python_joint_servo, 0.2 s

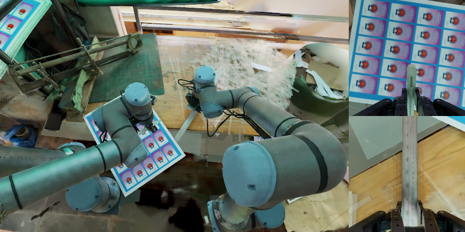R joints 104 -74 118 -133 -90 44, 452 -80 40, 0 0 -100, 48 87 0, 30. L joints 38 -105 134 -118 -90 -8, 305 149 119, -1 0 -100, 70 72 0, 16. Camera 17 9 965, 38 2 -92, 8 -100 1
right.servo_j([1.816, -1.297, 2.054, -2.325, -1.562, 0.762])
right.gripper.move(0.030)
left.servo_j([0.655, -1.837, 2.344, -2.064, -1.571, -0.137])
left.gripper.move(0.016)

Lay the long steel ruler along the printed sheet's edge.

right.servo_j([1.774, -1.240, 1.965, -2.293, -1.563, 0.677])
right.gripper.move(0.000)
left.gripper.move(0.000)
